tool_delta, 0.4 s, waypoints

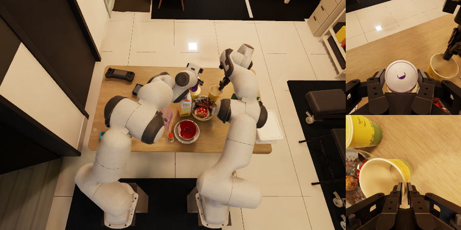R 357 1137 794, -30 92 -25, 71 39 59, 9. L 157 1004 764, 30 76 58, 88 0 -47, 53. Camera 1257, 2 89 45, 100 -2 0

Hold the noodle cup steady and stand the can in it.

R500500500500500500501 L503543496498501503501
